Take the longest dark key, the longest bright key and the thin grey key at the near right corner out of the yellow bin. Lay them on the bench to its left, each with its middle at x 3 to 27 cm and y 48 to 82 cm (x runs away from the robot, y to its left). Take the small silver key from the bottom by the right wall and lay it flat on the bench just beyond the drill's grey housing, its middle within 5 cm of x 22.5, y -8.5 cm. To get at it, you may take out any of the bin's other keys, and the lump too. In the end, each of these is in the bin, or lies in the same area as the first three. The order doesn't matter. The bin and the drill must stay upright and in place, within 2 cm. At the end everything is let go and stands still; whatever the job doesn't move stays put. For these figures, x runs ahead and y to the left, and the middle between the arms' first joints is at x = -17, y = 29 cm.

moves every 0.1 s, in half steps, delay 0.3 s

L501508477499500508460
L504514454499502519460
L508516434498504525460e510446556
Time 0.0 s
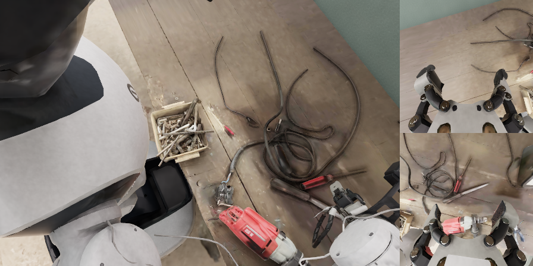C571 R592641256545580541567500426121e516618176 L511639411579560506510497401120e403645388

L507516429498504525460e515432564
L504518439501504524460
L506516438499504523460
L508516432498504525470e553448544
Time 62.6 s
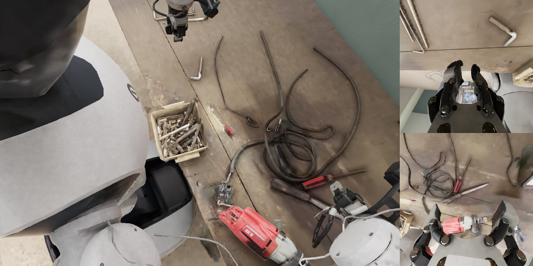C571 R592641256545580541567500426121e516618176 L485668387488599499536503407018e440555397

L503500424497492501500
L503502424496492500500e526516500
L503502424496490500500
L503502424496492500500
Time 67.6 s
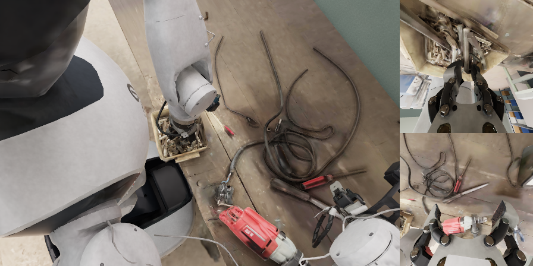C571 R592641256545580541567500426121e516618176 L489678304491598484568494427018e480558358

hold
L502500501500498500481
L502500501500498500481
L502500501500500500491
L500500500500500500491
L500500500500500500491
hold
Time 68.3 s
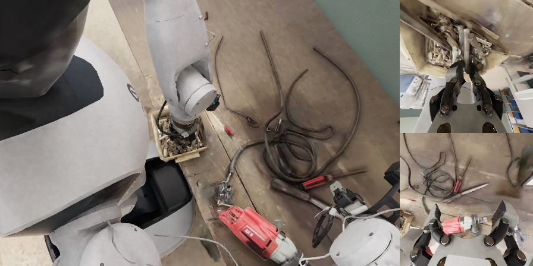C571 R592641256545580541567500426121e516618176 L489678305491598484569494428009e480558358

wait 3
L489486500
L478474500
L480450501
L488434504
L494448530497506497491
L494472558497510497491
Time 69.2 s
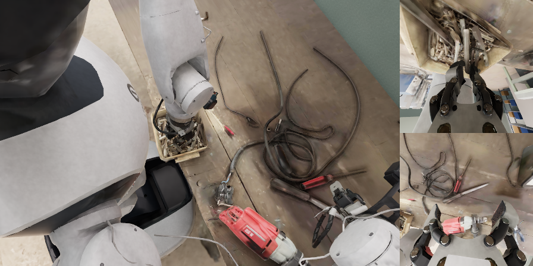C571 R592641256545580541567500426121e516618176 L486674305491598484569494428009e478555360

L489486565498508499491
L489494565497508497491
L489498569497508497491
L486500572496508498491
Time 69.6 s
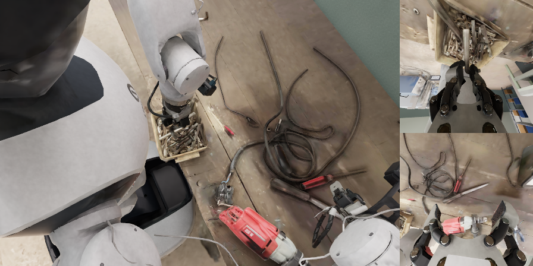C571 R592641256545580541567500426121e516618176 L485666313492598483565492425009e470549368

L491500544
L491500544498504499491e470492520
L491498559499508497491e459490526
L489498573499508497491
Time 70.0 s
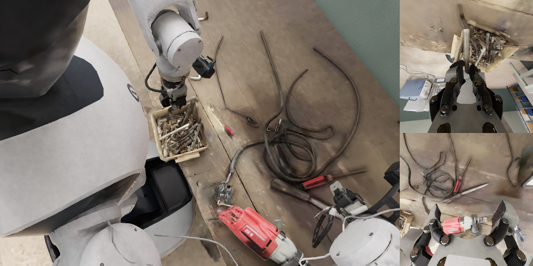C571 R592641256545580541567500426121e516618176 L484666326494598481560488421009e461549379

L491500542
L491500542496504498491
L491498559497508497491
L491498574497506497491
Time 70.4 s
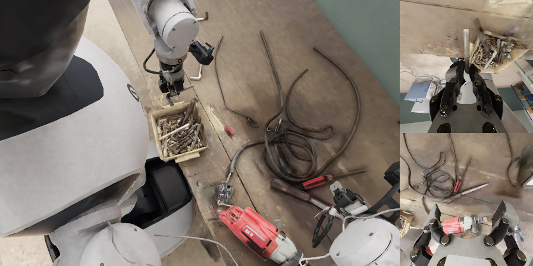C571 R592641256545580541567500426121e516618176 L482666338495598481555486418009e452548386

L493500545
L494500545498504499491
L493498560497510497491
L493498575497508497491e447510528
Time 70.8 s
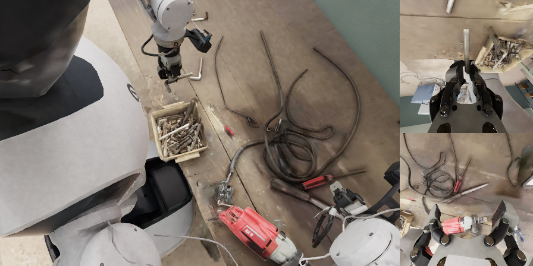C571 R592641256545580541567500426121e516618176 L481666349496598479550484415009e445549390

L494500545e466510520
L496500542499502497491
L494498558497508497491
L491498574497508497491
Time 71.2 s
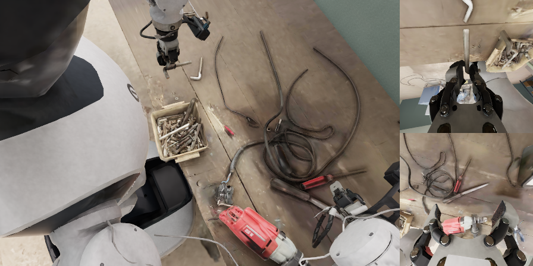C571 R592641256545580541567500426121e516618176 L480666361497597477545481412009e437549393

L495500548
L496500546499504497491e473510513
L493498560497508497491e465514516
L494498573497508497491
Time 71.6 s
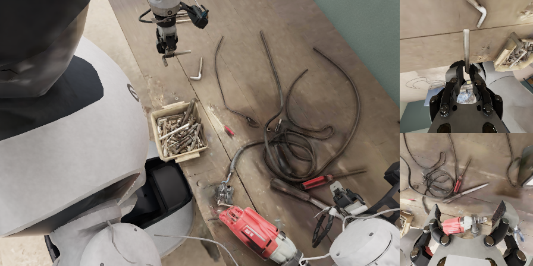C571 R592641256545580541567500426121e516618176 L479666373498597476540479411009e431551396

L496498546
L496500546499504497491
L493500560497508497491
L491500574497508497491
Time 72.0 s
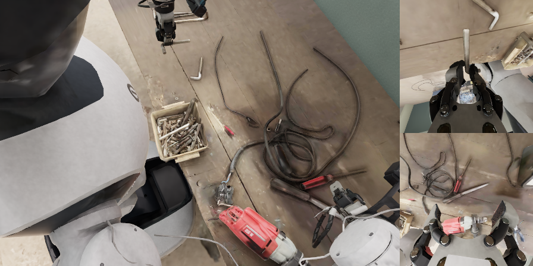C571 R592641256545580541567500426121e516618176 L478666384498597474534477409009e426553398

L496498546
L496498546501504498491e482516512
L493498560499508497491e479524515
L496498574498508495491
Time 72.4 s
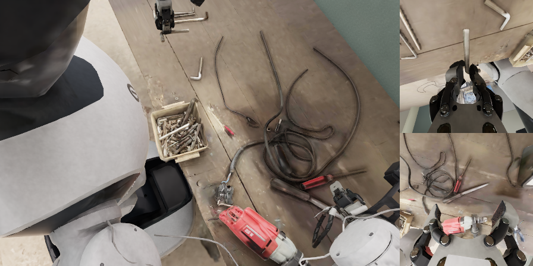C571 R592641256545580541567500426121e516618176 L476666395499596473528474408009e423555400

L496500546
L494502547498504499491
L491500559496510498491
L492500577497508497491
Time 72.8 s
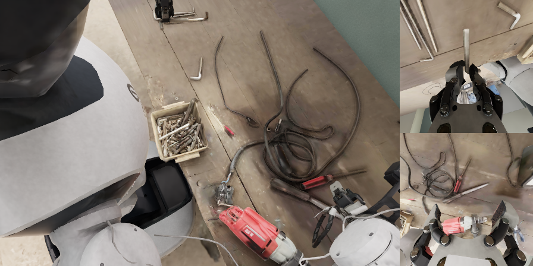C571 R592641256545580541567500426121e516618176 L475666407500596472523473407009e420559402

L496500546
L496502546501504498491
L495500559497510497491
L493500575497510497491e504534517
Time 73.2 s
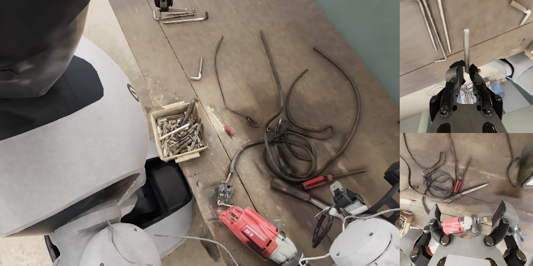C571 R592641256545580541567500426121e516618176 L474666419500595470517470406009e420562404

L495502548e500524511
L498512542499504497491
L495522554499508497491
L493528564499508497491
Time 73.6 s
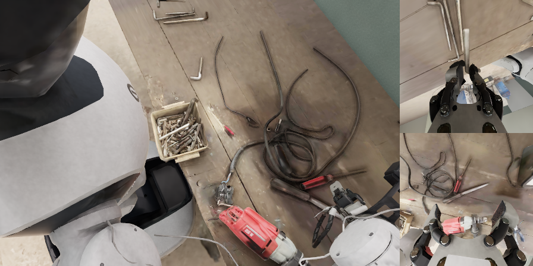C571 R592641256545580541567500426121e516618176 L473666430500595468511468406009e422567406

L495546543
L499558523e519546512
L495556511e511544511
L500542506498502499491
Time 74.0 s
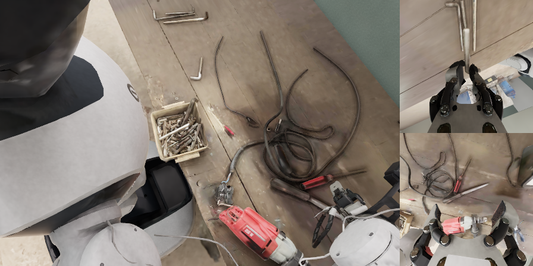C571 R592641256545580541567500426121e516618176 L472671439501594467505467406009e426572408

L501534503
L500530500
L501524498
L501518498
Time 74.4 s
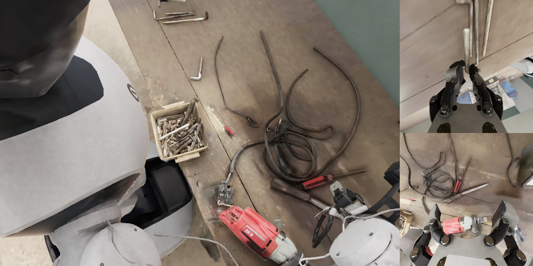C571 R592641256545580541567500426121e516618176 L472681442501594466504466406009e429580410

L503514499e494516504
L503514499e492516503
L503512497
L501512498
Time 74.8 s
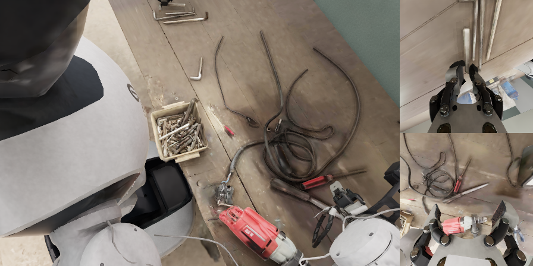C571 R592641256545580541567500426121e516618176 L471685442501594466504466406009e431582410

L503512499
L503508499
L503504499
hold
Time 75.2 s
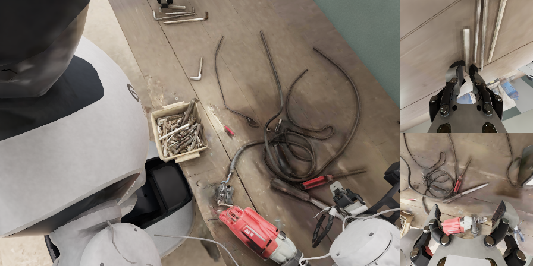C571 R592641256545580541567500426121e516618176 L471687442501594466504466406009e430584410

hold
hold
hold
L503500499500500500514
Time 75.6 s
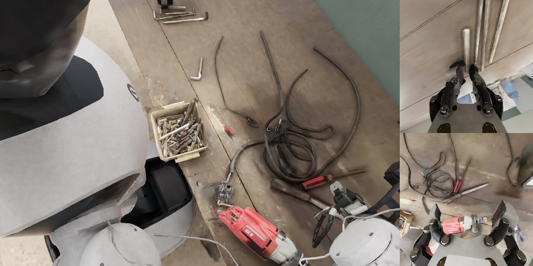C571 R592641256545580541567500426121e516618176 L471688442501594466504466406009e431585410

L503500499500500500507
L501498498500500500505
L500500500
hold
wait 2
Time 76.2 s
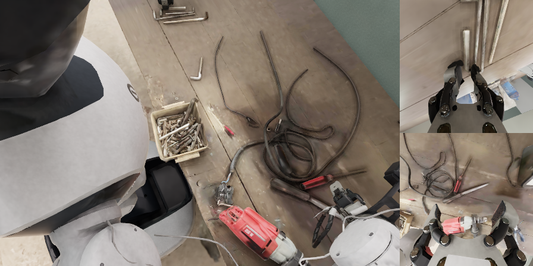C571 R592641256545580541567500426121e516618176 L472688442501594466504466406016e431585410

L501472498
L500444500
L505416493
L505402483503498499500
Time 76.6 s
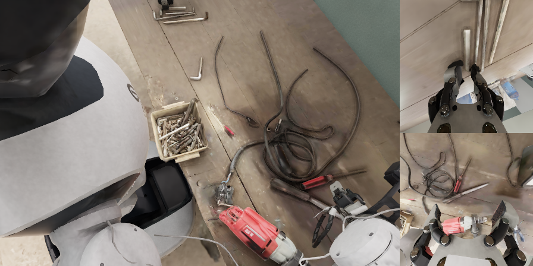C571 R592641256545580541567500426121e516618176 L471687442500594466504466406016e429583410

L509428456503494499500e426480496
L511462435503494499500e434498499
L511480425502496501500
L513486427504496502500
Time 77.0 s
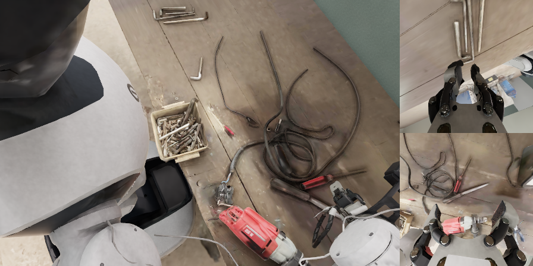C571 R592641256545580541567500426121e516618176 L471672439499595468506468406016e422578410

L507496425503496503500
L506500422501494503500
L504500454
L504500454501498503500
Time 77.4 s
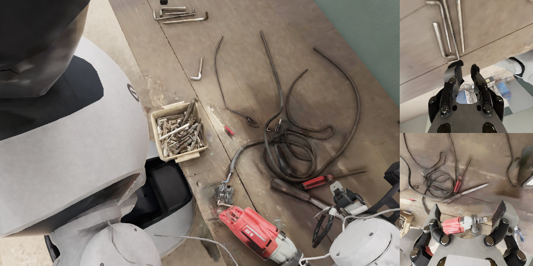C571 R592641256545580541567500426121e516618176 L473668425499595470511470405016e412577409

L503502441505494504500
L505500424503496503500
L505500424503496503500
L505500424503496503500
